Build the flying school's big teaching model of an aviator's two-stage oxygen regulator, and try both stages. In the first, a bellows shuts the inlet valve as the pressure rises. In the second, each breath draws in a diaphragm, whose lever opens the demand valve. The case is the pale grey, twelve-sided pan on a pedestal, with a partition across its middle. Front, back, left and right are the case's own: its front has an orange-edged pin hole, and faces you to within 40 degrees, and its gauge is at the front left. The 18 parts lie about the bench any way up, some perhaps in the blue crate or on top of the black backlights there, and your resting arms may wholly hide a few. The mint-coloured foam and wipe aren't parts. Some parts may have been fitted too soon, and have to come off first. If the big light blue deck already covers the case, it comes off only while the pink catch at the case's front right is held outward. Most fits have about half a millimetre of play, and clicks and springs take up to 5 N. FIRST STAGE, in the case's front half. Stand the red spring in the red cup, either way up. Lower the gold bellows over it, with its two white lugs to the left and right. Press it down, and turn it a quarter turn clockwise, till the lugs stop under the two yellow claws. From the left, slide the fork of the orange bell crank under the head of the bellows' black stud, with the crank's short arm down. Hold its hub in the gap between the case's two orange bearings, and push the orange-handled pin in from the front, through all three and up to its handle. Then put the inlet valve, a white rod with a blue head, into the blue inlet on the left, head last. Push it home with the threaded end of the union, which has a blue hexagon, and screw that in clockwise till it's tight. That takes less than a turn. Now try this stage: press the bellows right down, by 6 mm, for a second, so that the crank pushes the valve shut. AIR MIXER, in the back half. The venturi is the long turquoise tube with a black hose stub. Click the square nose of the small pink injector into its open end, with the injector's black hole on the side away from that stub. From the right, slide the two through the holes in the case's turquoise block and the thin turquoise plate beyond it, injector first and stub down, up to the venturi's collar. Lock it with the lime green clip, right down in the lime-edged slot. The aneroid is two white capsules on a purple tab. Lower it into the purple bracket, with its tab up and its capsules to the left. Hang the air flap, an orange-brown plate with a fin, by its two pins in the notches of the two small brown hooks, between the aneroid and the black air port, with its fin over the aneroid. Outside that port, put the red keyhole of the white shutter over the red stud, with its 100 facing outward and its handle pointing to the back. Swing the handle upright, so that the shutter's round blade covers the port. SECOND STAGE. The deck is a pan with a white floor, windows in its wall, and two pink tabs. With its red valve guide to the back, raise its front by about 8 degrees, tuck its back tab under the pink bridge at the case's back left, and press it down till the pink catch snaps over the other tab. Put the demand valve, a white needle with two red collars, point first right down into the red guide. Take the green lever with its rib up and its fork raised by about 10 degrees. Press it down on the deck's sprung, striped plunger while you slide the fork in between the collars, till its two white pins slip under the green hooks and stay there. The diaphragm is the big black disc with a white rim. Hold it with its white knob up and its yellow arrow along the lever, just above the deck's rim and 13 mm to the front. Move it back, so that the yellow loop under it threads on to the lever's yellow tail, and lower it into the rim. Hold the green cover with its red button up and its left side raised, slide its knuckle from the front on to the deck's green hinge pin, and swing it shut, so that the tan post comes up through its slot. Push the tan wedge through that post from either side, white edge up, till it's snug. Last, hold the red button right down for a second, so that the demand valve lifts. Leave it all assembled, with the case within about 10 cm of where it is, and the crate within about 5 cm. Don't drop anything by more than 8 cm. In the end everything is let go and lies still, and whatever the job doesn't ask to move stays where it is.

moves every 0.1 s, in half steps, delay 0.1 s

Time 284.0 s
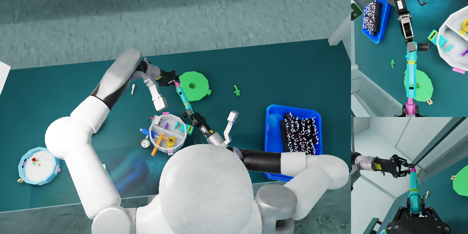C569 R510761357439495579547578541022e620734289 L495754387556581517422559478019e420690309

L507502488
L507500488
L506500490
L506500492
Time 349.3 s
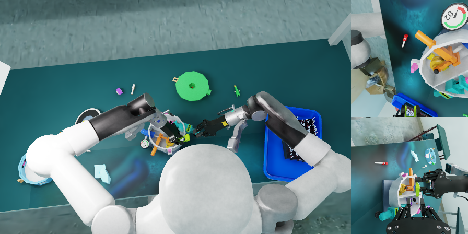C569 R515761330415549478447421529021e625724288 L501768326554580472492538592024e405697299

L510504500502510498490
L504502500
hold
hold
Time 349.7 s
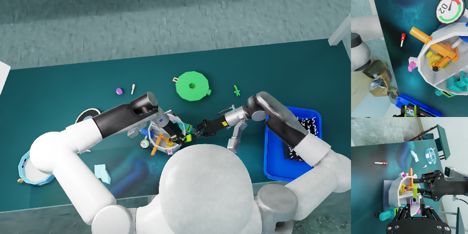C569 R515761330415549478447421529021e625724288 L502768327553579470497537593024e407697300

hold
R486506495
R476512493500502500500
R478510493
R484510493
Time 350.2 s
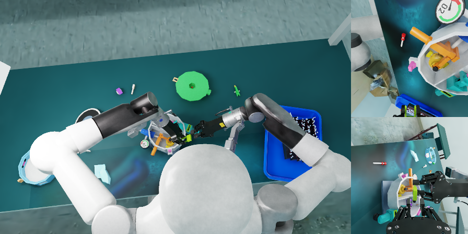C569 R512763330415549479447420529021e624726289 L502768327553579470497537593024e407697300

R484510495
R484508495
R490504498
R492504498
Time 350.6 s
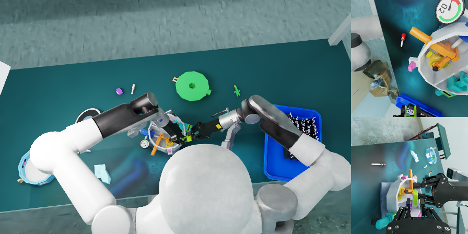C569 R509764329415549479447420530021e623727290 L502768327553579470497537593024e407697300

R490506498
R486508495
R488506495
R494504498500500500479
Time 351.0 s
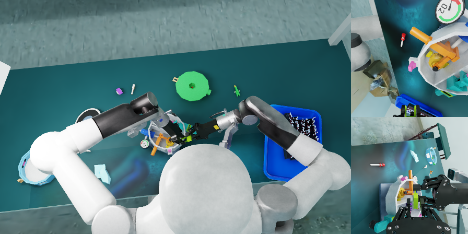C569 R507765328415549479447420530021e622728291 L502768327553579470497537593024e407697300

R498502500500500500479
R500500500500500500490
R500500500500500500492
R500500500500500500492
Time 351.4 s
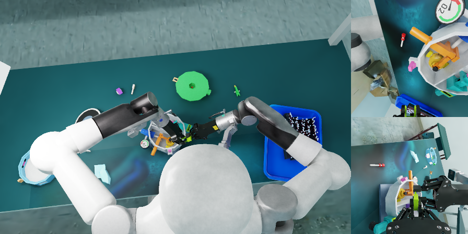C569 R507766328415549479447420529008e622729291 L502768327553579470497537593024e407697300

R500500500500500500492
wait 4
L500500500500500500514
L500500500500500500512
L500500500500500500509
hold
hold
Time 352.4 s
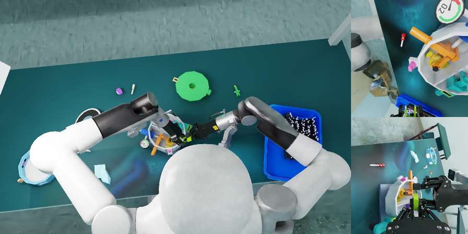C569 R507766328415549479447420529008e622729291 L502768327553579470497537593034e407697300

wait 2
L490482508
L477464513
L469456521
L469456521
L481476513
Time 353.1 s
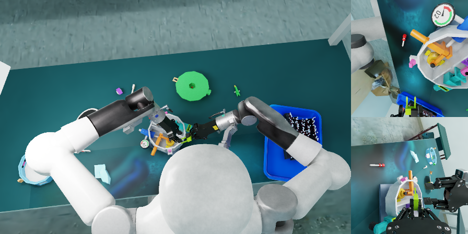C569 R507766328415549479447420529008e622729291 L498761329553579469498537593034e406694299

L492494506
hold
hold
hold
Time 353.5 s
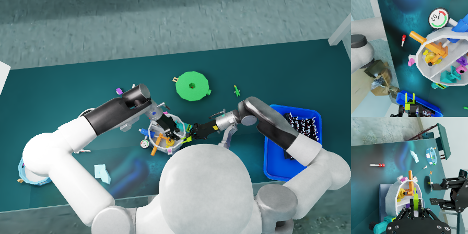C569 R507766328415549479447420529008e622729291 L497759330553579470497537593034e405692298

hold
R502500506500502492492 L489500514498490502500
R501502512501504484492 L481502527498480502500
R501498518505504476492 L474502539498474500500
R501498520507504470492 L470502541498472500500
R499494522507504468492 L466504548498468500500
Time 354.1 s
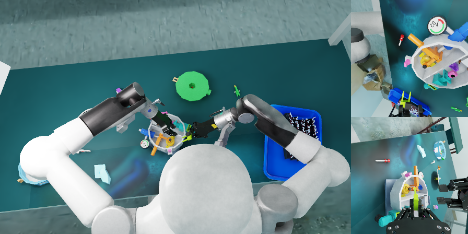C569 R508767331423561482437429531009e620727294 L492760336556580477484538591034e402693296

R499494524506504466492 L462504552496466500500
R499492524508504466492 L459504554496464500500
R499494526508504466492 L461504556496464500500
R501496526508504466492 L459504554496464502500e491498488
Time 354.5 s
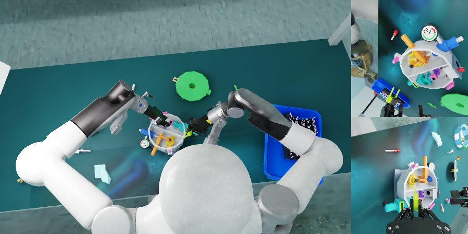C569 R508768335441579487422446531009e614723302 L484760347560579489462540583034e399695292

R499496528508504466492e460442552 L459504554496464502500e490494490
R499496528508506466492e456432552 L457504554496464502500
R505492532510506462492 L457504554496464502500
R503494530508504464492 L460504552496464500500
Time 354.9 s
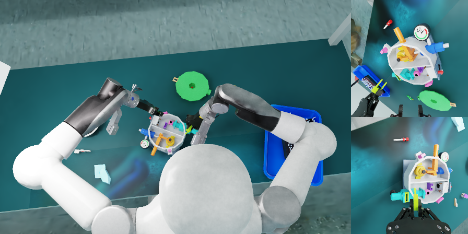C569 R509768340463593493411467533009e605713312 L476761358560580503441542569034e397696290

R499496528508504466492 L460504552496464500500
R505498530508506462492e430392533 L460506552496464502500e500490498
R505500532508506462492e419392526 L459504554496464502500e502484502
R505516530509504472492 L457504554498466502500
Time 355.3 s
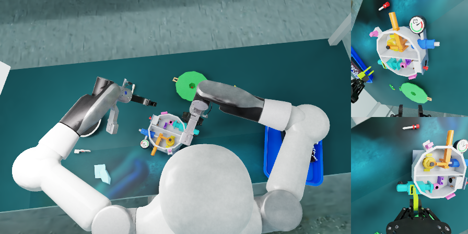C569 R510769344488599496407490536009e593699319 L468762369557580516425544549034e396696289

R503532522507502482492 L464504548498470502500
R502530510502502490492 L477504529498480502500
R500530504e476474501 L483504523498484500500
R500530502e480468499 L481504525498482500500
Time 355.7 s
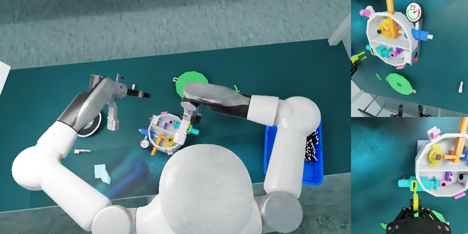C569 R510775347499600500407499537009e584693322 L461762377552581526416544533034e397695290

R506522508 L483504523498484502500e506486506
R502516504 L489504516498490500500e508482506
R502508502e486476497 L489500514500492502500
Re482464495 L491500514500492502500
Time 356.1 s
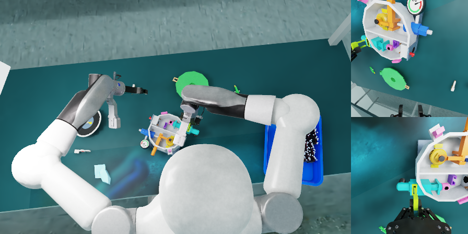C569 R510780347499600500407500537009e581689322 L458763381550582530413544524034e398694291

R504494510 L493500514500492500500
R502496506 L491502512498492500500
R500498504 L489504512498492500500
Re484470495 L494504510498494500500
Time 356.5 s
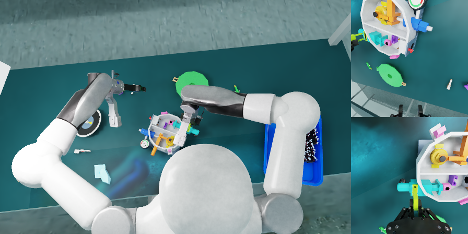C569 R510780348500600500407500537009e579685321 L456763384548582532412544518034e398693291

Re484470495 L498504504
R504496506
hold
hold
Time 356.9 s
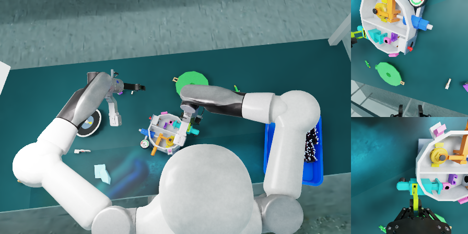C569 R510779348500600501407500537009e578682321 L455763385547582533412544516034e398693292

hold
hold
hold
hold
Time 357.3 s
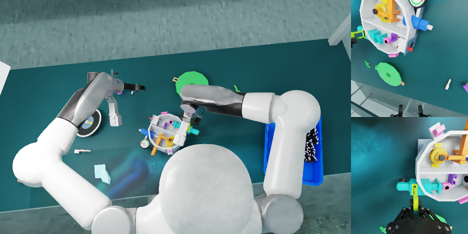C569 R510780348500600500407500537009e578682321 L455763385547582532412544516034e399693292

hold
hold
R500506500
R500512502
R502512500
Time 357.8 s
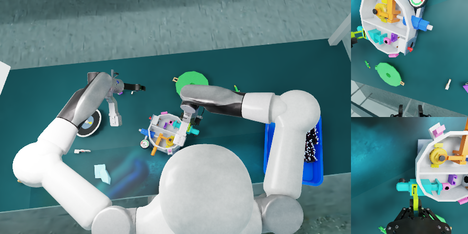C569 R510780348500600500407499537009e577681321 L455763385547582532412544516034e399693292

R502512500e490488498
R502514502e486486497
R502510502
R500512500
